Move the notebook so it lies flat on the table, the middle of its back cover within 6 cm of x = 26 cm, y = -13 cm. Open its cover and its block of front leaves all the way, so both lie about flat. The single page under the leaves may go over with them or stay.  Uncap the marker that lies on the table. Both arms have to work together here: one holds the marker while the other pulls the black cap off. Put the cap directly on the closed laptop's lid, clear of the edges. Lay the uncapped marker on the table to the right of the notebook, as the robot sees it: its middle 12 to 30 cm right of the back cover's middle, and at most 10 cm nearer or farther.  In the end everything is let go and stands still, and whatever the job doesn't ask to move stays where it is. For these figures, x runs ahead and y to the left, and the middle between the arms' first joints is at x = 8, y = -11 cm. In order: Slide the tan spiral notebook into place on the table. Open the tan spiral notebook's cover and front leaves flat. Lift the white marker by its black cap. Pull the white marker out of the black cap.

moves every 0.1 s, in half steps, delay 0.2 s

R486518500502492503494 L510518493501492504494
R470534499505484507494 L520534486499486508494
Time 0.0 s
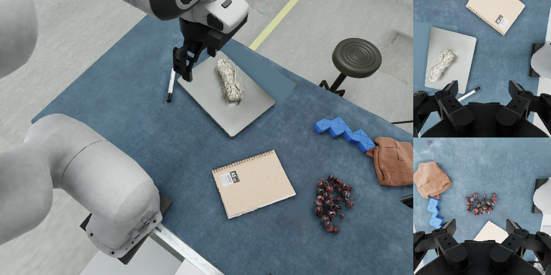C567 R597627278498600500441498419085e530539182 L496625347498600497440496420085e426540253

R452558498508474511485 L531558475498476514485
R436576499512466516490 L542578470497470517490
R434574498513468518492 L541580471497472517492
R432574497514466517490 L544584471496470518490
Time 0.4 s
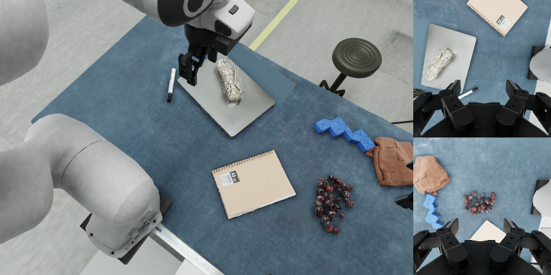C567 R594631278496600500447498415072e530539182 L498628345495600497446494416072e428539254

R430574498516466518490 L545586470496468518490
R434568498514468517492 L542580473496468515492
R432570497516466518489 L544582471494468516489
R430574498516466518489 L545584470494466516489
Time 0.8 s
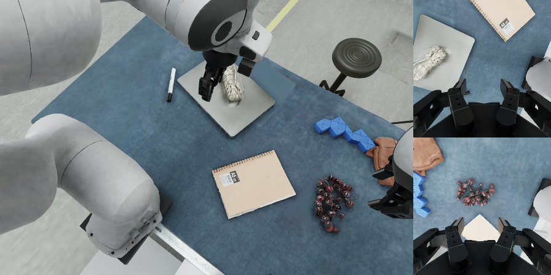C567 R586642277487599503461498408058e533539179 L503639341486599495459490409058e435536259

R436568499514468517492 L543578474494468516492
R433572499514468517490 L547580476494466516490
R431576500513466518490 L551580476496466518490
R436572499513468518492 L549574480494468516490
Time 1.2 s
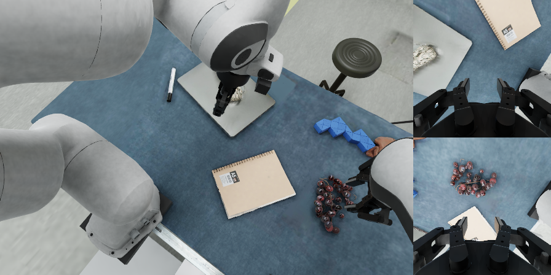C567 R577651277480598506476501403046e538539178 L508650336479597492474486405047e443533267

R436576499513466518489 L550578477494468516487
R433580499511466519489 L553582477494466519490
R438574500510468517489 L548578481496468518492
R437578498510468517484 L549582480497468520490
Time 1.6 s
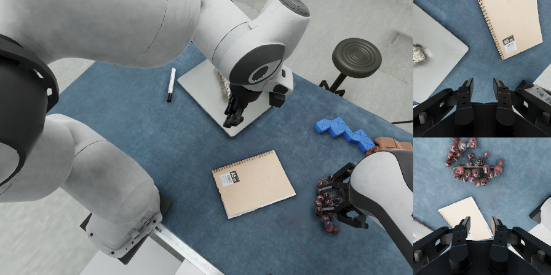C567 R568660277471595508492506400034e544537180 L514660331473595487490484402031e452532277

R439580497510466517490 L549586480497468520490
R445576495508468514492e517472620 L546580482496470518492
R449578494507468510490e521476625 L546578482496470518489
R454574494506470508490 L544574483497474517489
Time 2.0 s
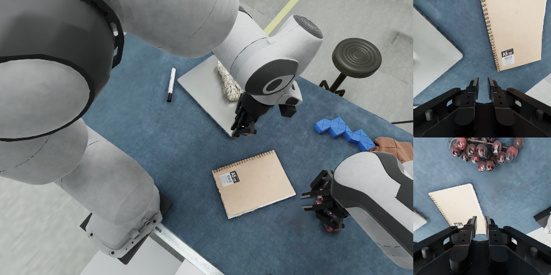C567 R558669277461592509507512401016e550534189 L520670327468593481507482402016e462533289

R458566496506472508492 L543566484497476517492
R465558496503476508500 L538558485498480514500
R477544499502482506500 L531546488498486511500
R485538503503486505494 L524538493499488508495
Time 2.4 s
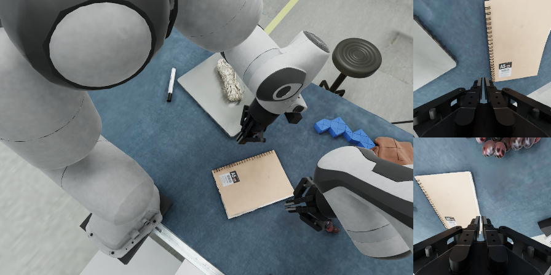C567 R551678276455589506520517403006e552532202 L524678324464590475521482404005e470537300

R489532505502488503494 L521532495500490507494
R488530504502490503500 L518528497500490507500
R490528503502490503500 L516528498502492506500
R490528503502492503500 L515526497502492506500
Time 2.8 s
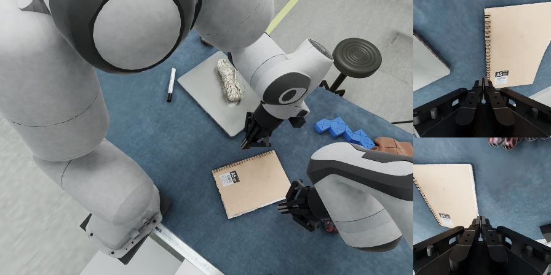C567 R548682275452587504526519405001e554532211 L527683322462588472527481406001e475540306

R490526503501492502500 L513528498502494506500
R491526501501492502499 L513526498502494506499
R494522502503494500499 L511522502502496506499
R498518501 L510518503
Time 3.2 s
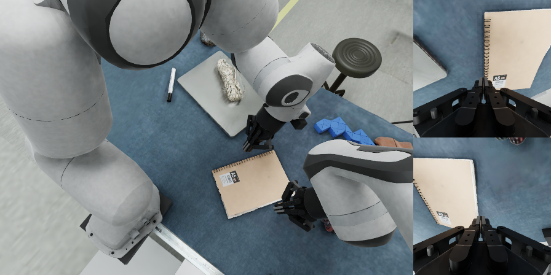C567 R546685275450586503529520407001e554532216 L529685321462587470531482407001e477542308

R501514502 L506516505
R501510502 L503512505
R501508502 L503510505
R501508502 L502510503
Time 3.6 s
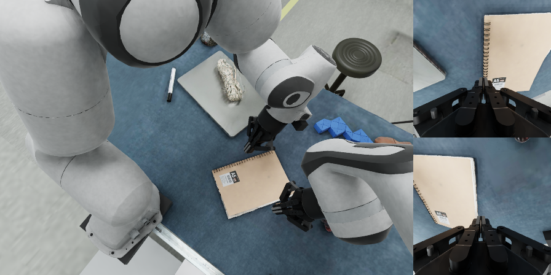C567 R545686275449586503531521407001e554532219 L529686320461587470532482407001e479543309

R501508502 L502506503
R500506500 L501504502
R500504500
hold
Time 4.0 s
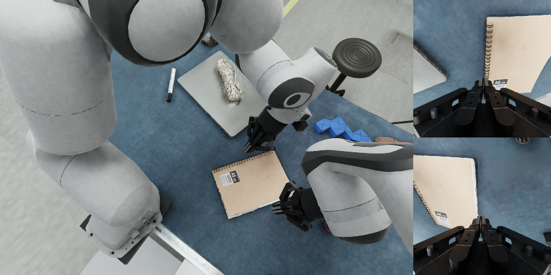C567 R545687276450586503531522407001e554532220 L530688321460587470533483407001e480544310

hold
hold
L499496498
L497496500
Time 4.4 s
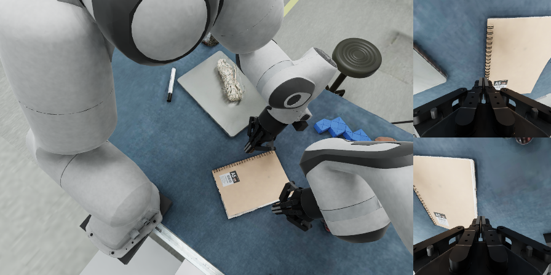C567 R545687276450586503531521407001e554532221 L530688321460587470533483407001e480544311

L497496500
L497496500
L497496500
L497496500
L497496500
L497496500
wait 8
R500504500 L499508496
R500512503 L501512494
R501516504 L504516495
R501522502 L505522497
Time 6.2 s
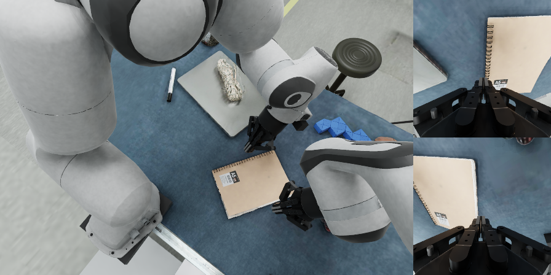C567 R545687276450586504531522407001e554532221 L530688321460587470533483407001e480544310

R503528500 L505526497
R503530500 L506530498
R504532502496496498499 L507534500
R504534502495496496499 L508538501
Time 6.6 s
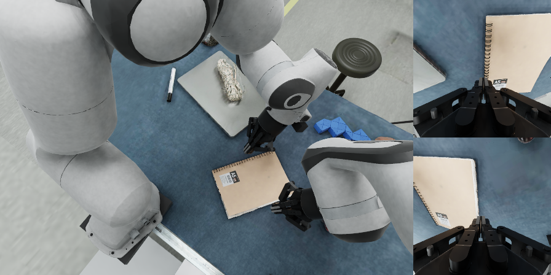C567 R545688276449586505529523407001e554533223 L529688320459586470532483407001e480544311

R504532502495496496499 L510538503
R504534502496496498499 L510540503
R502534503 L510540503
R502534503 L511540505
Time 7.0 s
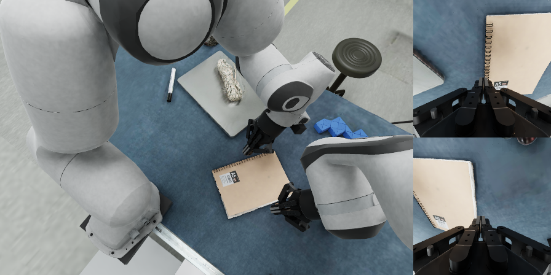C567 R545691276449586505530523407001e553533228 L529690320459586470532483407001e481545312

R501532502 L511536505
R500530503496496498499 L512534503
R500528503 L512532503
R500526503 L513530505
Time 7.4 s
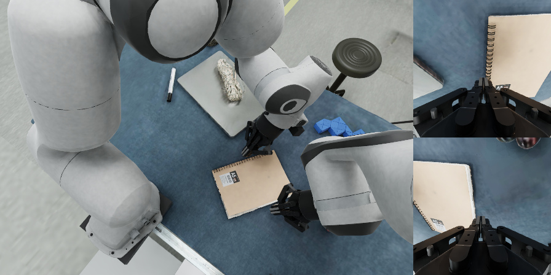C567 R545693276449586505530523407001e553534232 L529693320459586470532483407001e482546313

R500526503 L513530505
R498526501 L513530505
R498526501 L513530505
R498526501 L515530504
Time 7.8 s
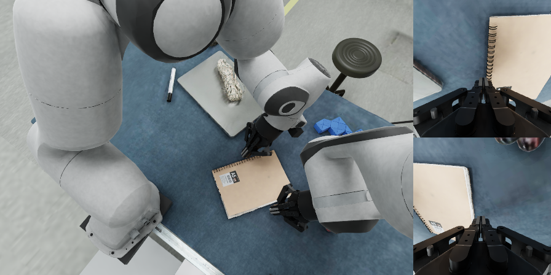C567 R545695276449586505530523407001e553535235 L528695320459586470532483407001e483547314

R498526501 L516532506
R498526501 L516532506
R498526501 L516532506
R498526501 L516532506
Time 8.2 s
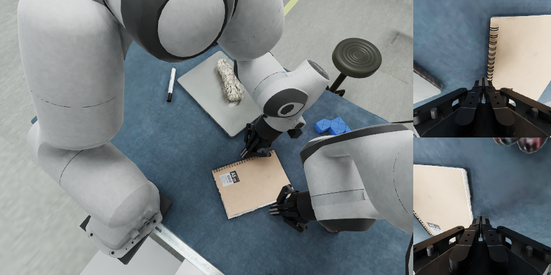C567 R545697276449586505530523407001e552536238 L528697320459586470532483407001e484548315

R498526501 L516532506
R498526501 L517532507
R500500500500500500499 L500500500500500500499
hold
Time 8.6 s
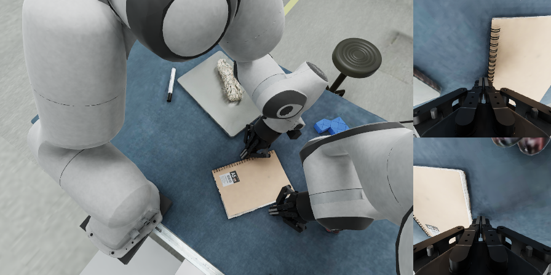C567 R545698276449586505530523407001e552537240 L528698319459586470532483407001e485549315

hold
hold
R500502500497498500499
R500504500496496498499 L500500497500498497499
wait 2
R500504500 L507500493
R500504500 L512502486
R500504500 L518504480
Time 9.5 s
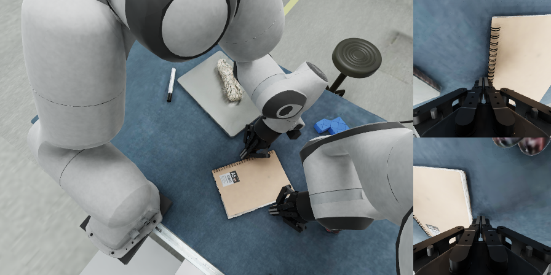C567 R545698276449586505530523407001e552537240 L528698319459586470532483407001e485548315

R500504500 L521504475
R499504498 L525506473
R500504497 L525508473
R500504497 L526508471
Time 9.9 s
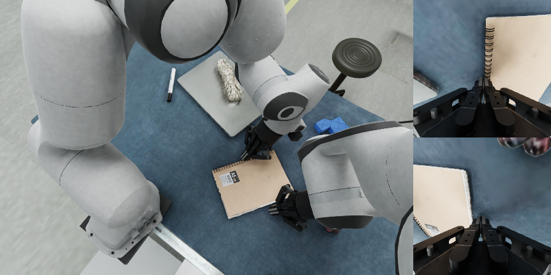C567 R545698276450586503532522408001e552537240 L529697318459586471531483407001e485548315

R502504499 L527510473
R499504506 L529510472
R497504510 L529510472
R497504512 L531512471
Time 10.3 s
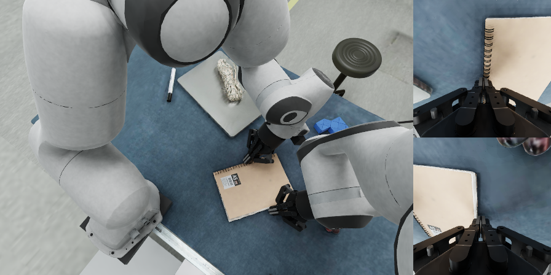C567 R545698276450586503531521408001e552537240 L530697315459586471531484406001e486548314

R496504518 L531512471
R492504523 L531512471
R491504529 L531512471
R491504529 L531512471
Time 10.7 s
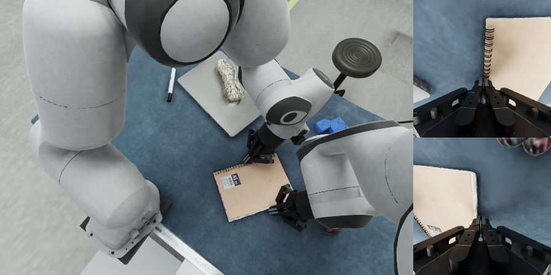C567 R545698276450586503531521407001e552537240 L530697315459586471532484407001e486548314

R491504529 L531512471
R491504529 L531512471
R491504529 L531512471
R491504529 L531512471
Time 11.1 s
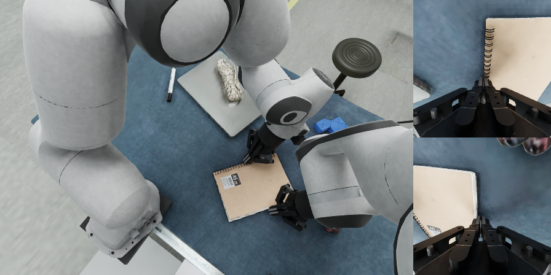C567 R545698276450587502531520407001e552537240 L530697315459586471532484407001e485548314

R491504529 L531512471
R491504529 L531512471
R491504529 L531512471
R488500535504494499499 L523502467
R485498545507490500499 L512494462
R480488541514478500499 L512484462
R473476539520468500499 L512476462
R477464536526462501499 L513466459498494497499
R480450537528458505499 L510458459496492498499
R483442534526460506499 L504466450496486498499
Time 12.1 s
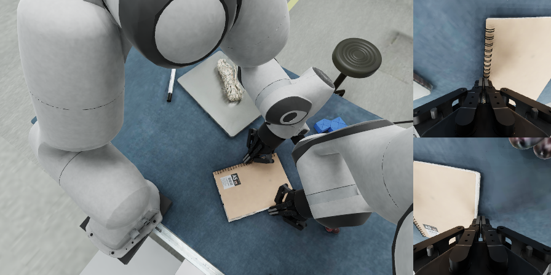C567 R545698276451587499540521411001e552537240 L530696315459587472532485406001e484547312

R488434531523464508499 L498476445493480497499
R489440525521464509499 L489488437493472497499
R492446523518466512499 L484498430493464497499
R493454522515462514499 L481502425495458496499
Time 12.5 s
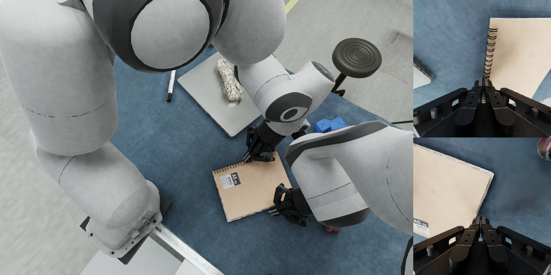C567 R545696275454588493558524422001e552536237 L529691314461587470538485408001e481544309

R493458522513460515499 L481504422495454496499
R493462522513456515499 L482502420498452497499
R493464525513456515499 L483502421499452496499
R491466529510458515499 L487500426499454496499
